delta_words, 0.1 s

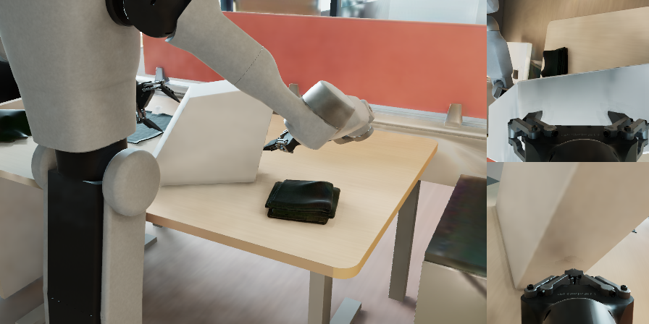R 54 518 1367, -74 45 49, 38 -33 87, 0. L -205 416 1345, 79 53 -31, -53 84 10, 102. Camera 594, 0 38 93, 100 1 0

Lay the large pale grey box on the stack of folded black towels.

R left 24 up 7 near 2 tipaway 1 ccw 1 tipleft 1 L right 11 down 1 away 5 ccw 1
